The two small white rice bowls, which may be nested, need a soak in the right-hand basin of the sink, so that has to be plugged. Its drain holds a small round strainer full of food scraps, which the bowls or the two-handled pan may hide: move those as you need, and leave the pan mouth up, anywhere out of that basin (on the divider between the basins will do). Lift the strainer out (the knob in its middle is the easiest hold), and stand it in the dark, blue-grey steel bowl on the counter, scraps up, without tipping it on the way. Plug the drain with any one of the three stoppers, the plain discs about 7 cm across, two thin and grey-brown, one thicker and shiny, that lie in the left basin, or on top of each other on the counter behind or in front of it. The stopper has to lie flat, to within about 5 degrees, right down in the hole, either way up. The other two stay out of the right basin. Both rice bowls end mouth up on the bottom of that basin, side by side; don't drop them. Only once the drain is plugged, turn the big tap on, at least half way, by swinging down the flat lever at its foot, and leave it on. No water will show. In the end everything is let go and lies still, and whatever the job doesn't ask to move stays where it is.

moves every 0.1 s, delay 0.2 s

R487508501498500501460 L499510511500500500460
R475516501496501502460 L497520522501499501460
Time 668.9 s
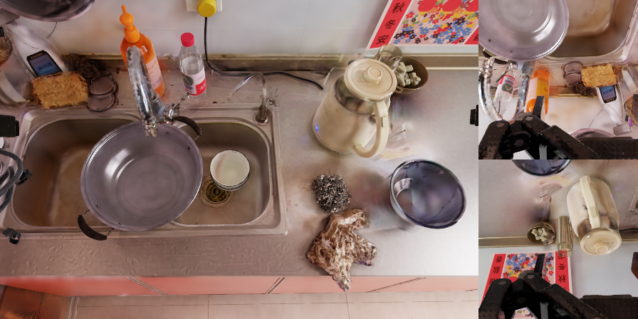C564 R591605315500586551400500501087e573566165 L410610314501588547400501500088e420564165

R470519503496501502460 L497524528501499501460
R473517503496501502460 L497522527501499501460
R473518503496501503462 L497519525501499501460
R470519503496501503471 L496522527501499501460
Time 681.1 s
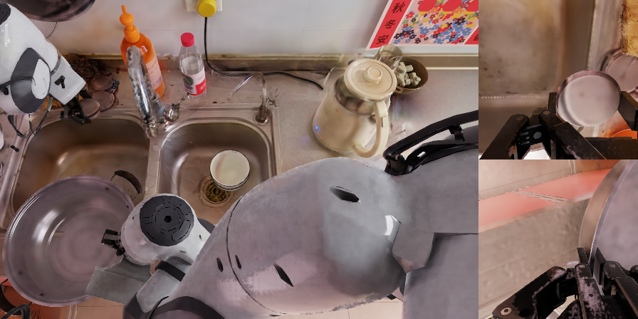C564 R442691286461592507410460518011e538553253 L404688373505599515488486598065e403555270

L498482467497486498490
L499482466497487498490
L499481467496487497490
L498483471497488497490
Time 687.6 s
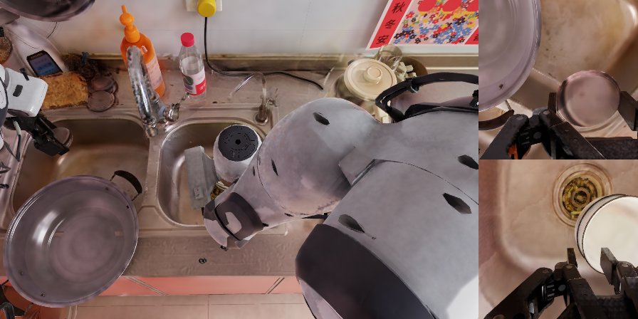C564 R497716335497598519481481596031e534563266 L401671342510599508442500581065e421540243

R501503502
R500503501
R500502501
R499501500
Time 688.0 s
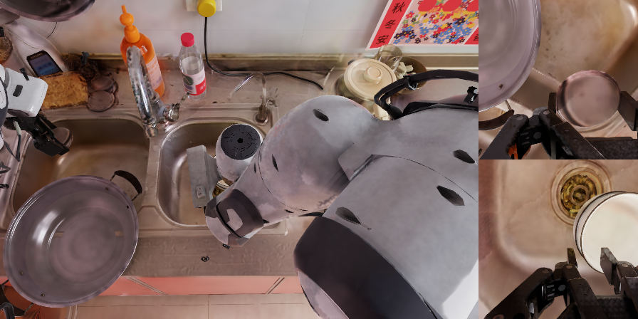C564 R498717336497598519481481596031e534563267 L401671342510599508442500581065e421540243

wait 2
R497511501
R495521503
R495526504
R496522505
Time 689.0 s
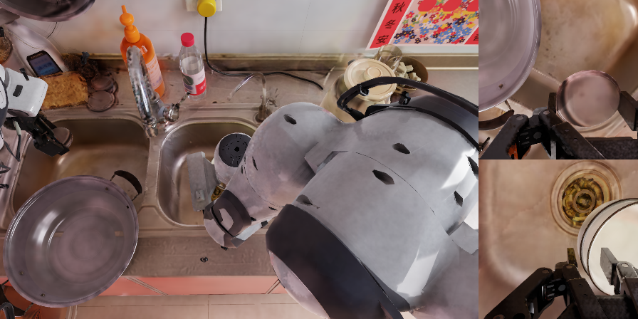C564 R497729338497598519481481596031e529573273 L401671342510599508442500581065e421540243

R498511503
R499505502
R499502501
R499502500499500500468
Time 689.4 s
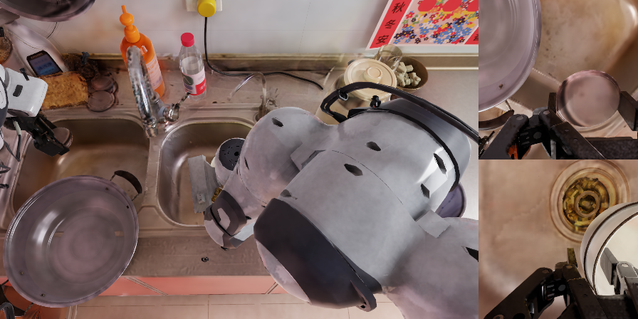C564 R496734339497598519481481596031e527578276 L401671342510599508442500581065e421540243

R499502500499500500468
R500501501500500500471
R500500501500500500480
R500500500500500500489
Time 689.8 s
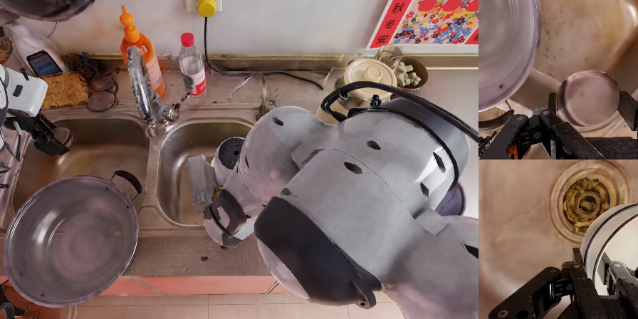C564 R496734339497598518481482597010e527578276 L401671342510599508442500581065e421540243

R500501499500500500490
R500496499500500500490
R500491499
R500485499
R501482499
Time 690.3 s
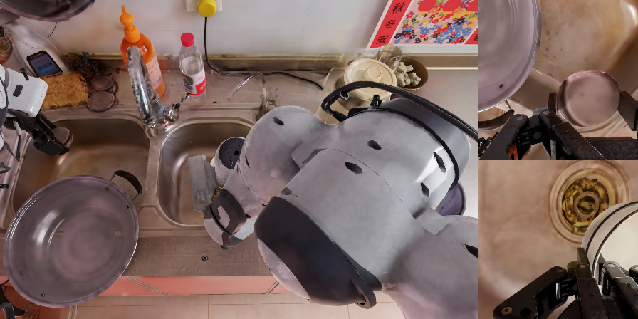C564 R496733339496598519482481596009e528577276 L401671342510599508442500581065e421540243

R500487502
R501494502
hold
R500498502
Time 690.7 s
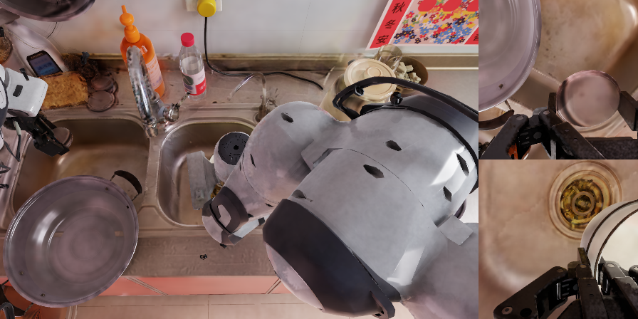C564 R496729339497598518481482597009e529574274 L401671342510599508442500581065e421540243

R499497502
R499497502
R500498501
hold
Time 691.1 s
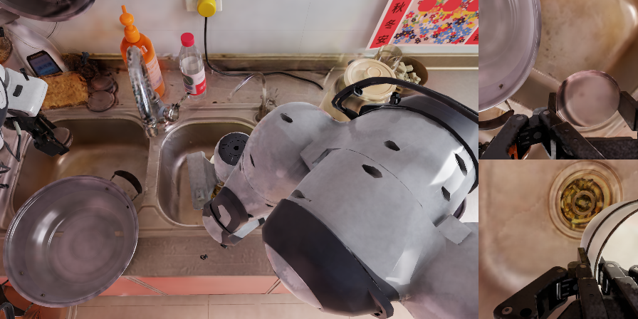C564 R496729339497598518481482597009e529574274 L401671342510599508442500581065e421540243

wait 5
R505500509502502501490
R508501516503503502490
R508502514503502502490
R505505510502502501490
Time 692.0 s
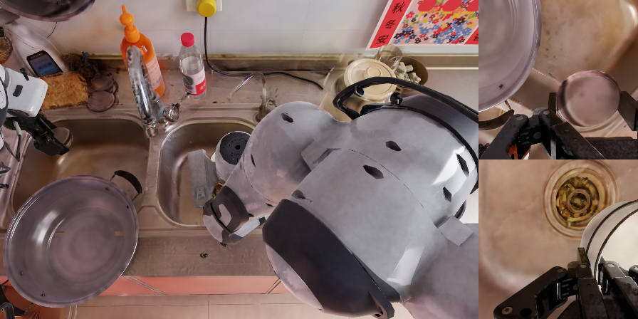C564 R497729341496598520483480596009e529574275 L401671342510599508442500581065e421540243

R502504508502502501490
R503504510502502501490
R503506508
R502507505
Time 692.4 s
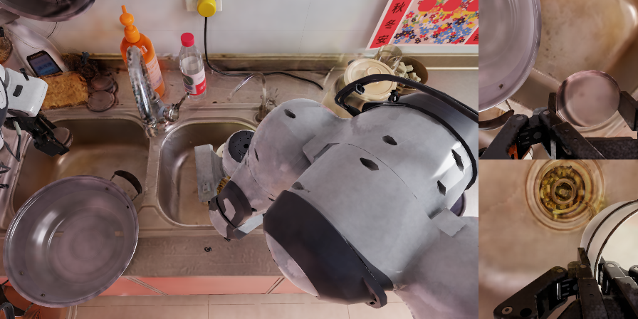C564 R500730345495597524487476596009e530576277 L401671342510599508442500581065e421540243

R500507502
R499507502
R499508501
R498508501
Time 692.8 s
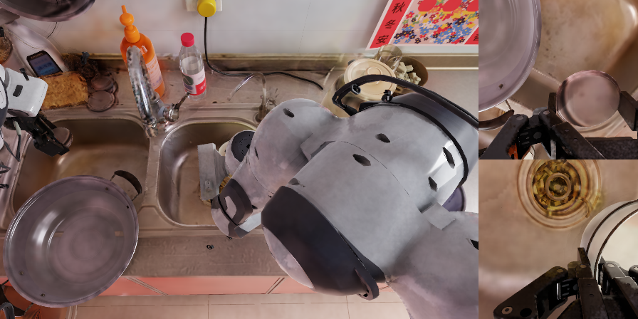C564 R501732347495597524488475596009e529578278 L401671342510599508442500581065e421540243

R499505501
R499501501
hold
hold
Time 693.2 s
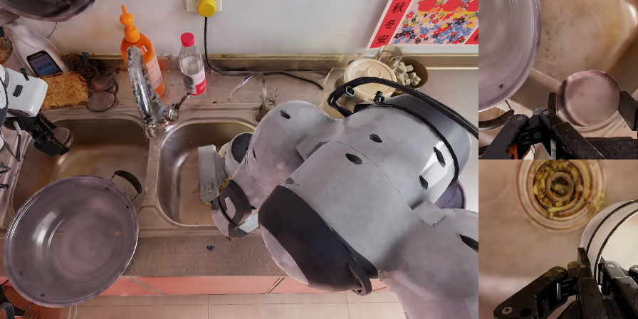C564 R501734347495597524487475596009e529580279 L401671342510599508442500581065e421540243

hold
hold
hold
hold
hold
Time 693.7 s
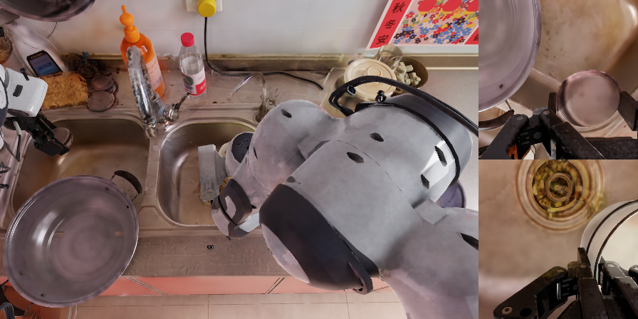C564 R501734347495597524488475596009e529580279 L401671342510599508442500581065e421540243

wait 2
R500501500500501500523
R500501500500501500523
R500501500500500500522
R501502499500500500514
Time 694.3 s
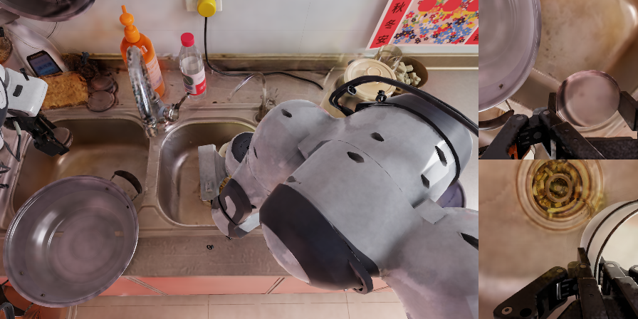C564 R501734348495597524488475596013e529579279 L401671342510599508442500581065e421540243

R502492496500500500506
R501482495
R501466490500499500509
R501458487499498499509
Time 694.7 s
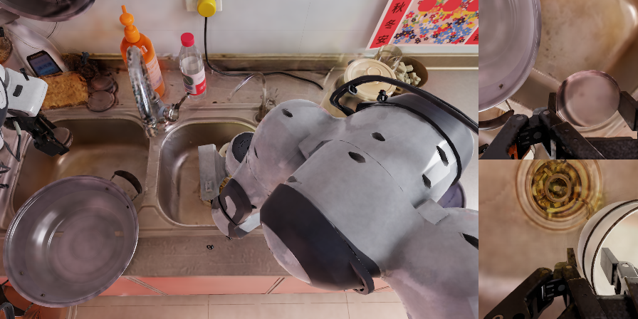C564 R501732347494597525488475596032e530578278 L401671342510599508442500581065e421540243

R493474488497492496508
R484493493495485493500
R478507498494483492500
R480506500494484492500
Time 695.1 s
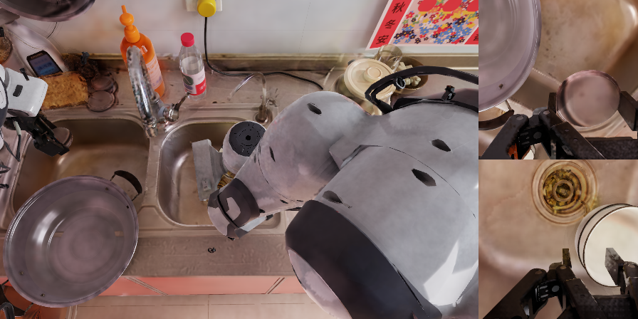C564 R498719342495598521478478595041e533567271 L401671342510599508442500581065e421540243

R480502498494484493500
R479502497495484493500
R480506497495484493500
R481507498495483493500
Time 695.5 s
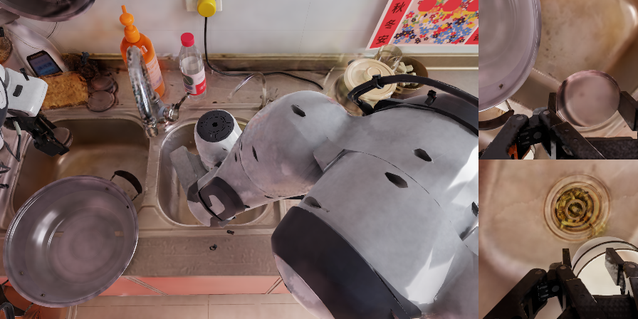C564 R489721341502599513453490588041e530570272 L401671342510599508442500581065e421540243

R486516501496483495500
R493522503497485497500
R499520503499491498500
R499514503500494500500
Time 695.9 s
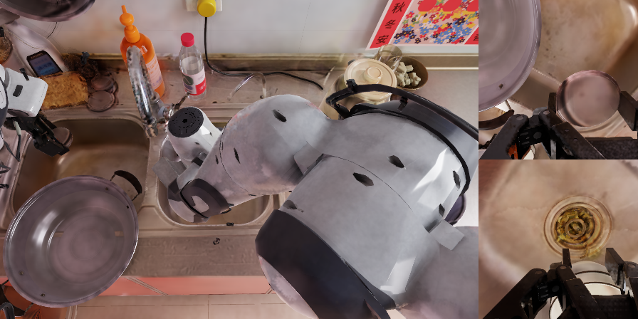C564 R482725340508599508432500573041e527575273 L401671342510599508442500581065e421540243

R499510501500494500500
R501513501500495500500
R502513503500496500500
R500509502500497500500
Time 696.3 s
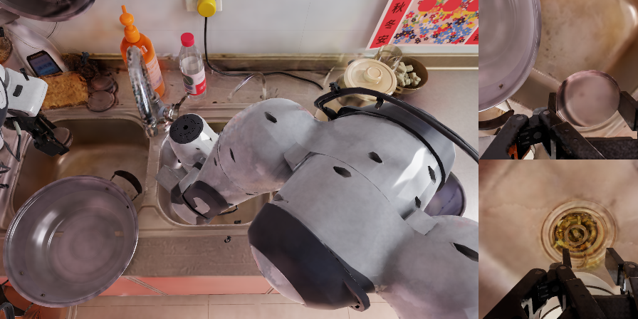C564 R482731341508599508425501566041e526580276 L401671342510599508442500581065e421540243

R500507501500497500500
R500505501
R500506501500498500500
R500506501
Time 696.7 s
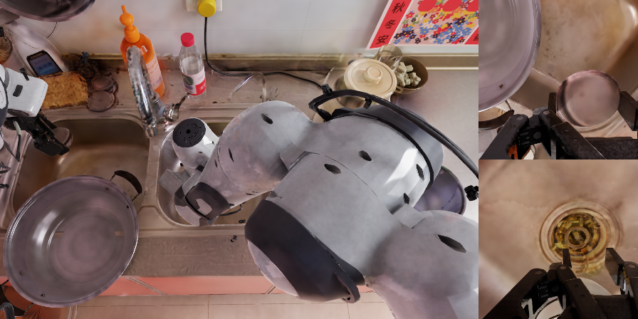C564 R482735341508599508422501563041e525583278 L401671342510599508442500581065e421540243

R500507501500498500500
R500504501
hold
hold
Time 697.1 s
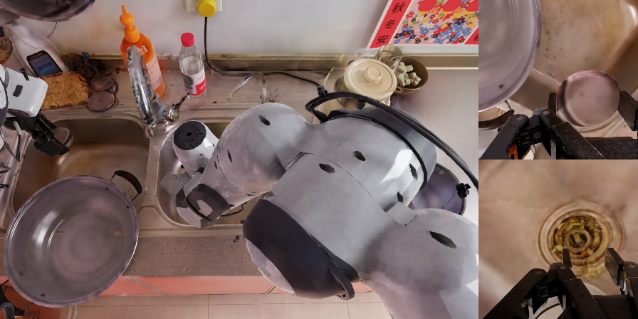C564 R482737341507599509420501561041e525584279 L401671342510599508442500581065e421540243

hold
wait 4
R502511500
R503523499
R502526500
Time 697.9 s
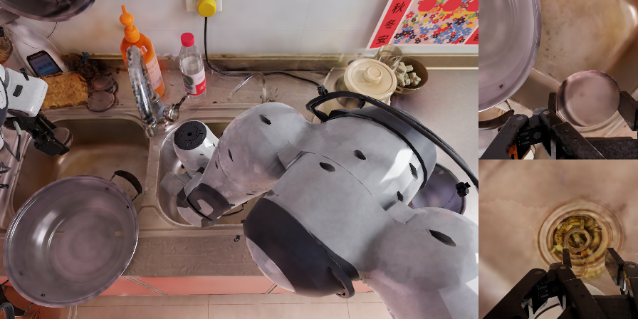C564 R483738341507599508420501560041e525585279 L401671342510599508442500581065e421540243

R500519502
R500509503
R501509502
R501513501
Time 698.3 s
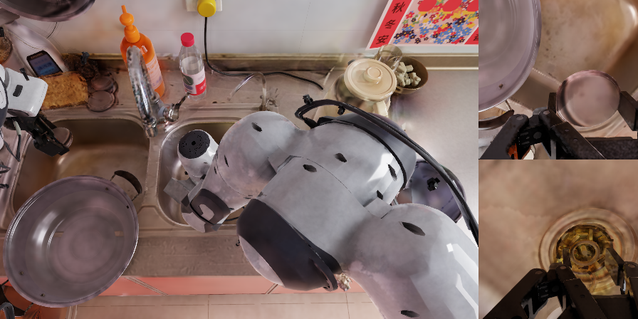C564 R483746341507599508420501561041e523592281 L401671342510599508442500581065e421540243

R500512502
R499506502
R500502502
R500501500500500500460
